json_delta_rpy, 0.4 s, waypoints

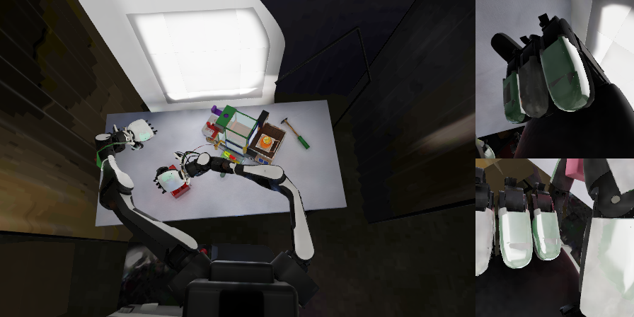R 321 335 109, -5 18 -98, 63 -76 -17, 12, tips 45 96 71, 49 57 75, 24 79 11, 36 79 -5, 51 78 -21. L 490 461 121, -11 -6 -99, 77 -63 -4, 25, tips 20 -101 68, 22 -48 70, 16 -78 7, 32 -76 -5, 50 -74 -17. Camera 6 18 1191, 35 0 -94, 1 -100 1

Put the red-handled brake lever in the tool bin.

{"right": {"position": {"x": -5.6, "y": 3.2, "z": -43.6}, "rotation": {"roll": -0.5, "pitch": -0.1, "yaw": 0.0}, "grip": 0.28, "thumb": {"thumb_x": 0.0, "thumb_y": 0.2, "thumb_z": 0.1}}, "left": {"position": {"x": 0.1, "y": 0.0, "z": 0.1}, "grip": 0.32, "thumb": {"thumb_x": 0.1, "thumb_y": 0.7, "thumb_z": -0.2}, "index": {"index_x": 0.0, "index_y": -0.7, "index_z": -0.2}, "middle": {"middle_x": 0.0, "middle_y": 0.0, "middle_z": 0.1}, "ring": {"ring_x": 0.0, "ring_y": 0.0, "ring_z": 0.1}, "little": {"little_x": -0.1, "little_y": 0.0, "little_z": -0.1}}}
